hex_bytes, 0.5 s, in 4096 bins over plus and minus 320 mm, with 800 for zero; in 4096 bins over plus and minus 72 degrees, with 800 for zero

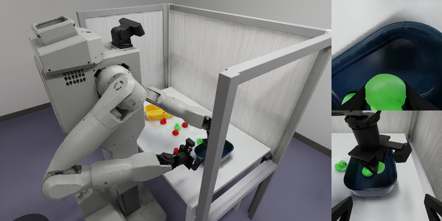R 161 780 729, 77 34 54, 58 -2 -81, 89. L 282 892 851, 12 99 -10, -99 11 -11, 42. Camera 966, 0 56 83, 100 0 0

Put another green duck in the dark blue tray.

80080080080080080002E7F47F39097F47FD815E84
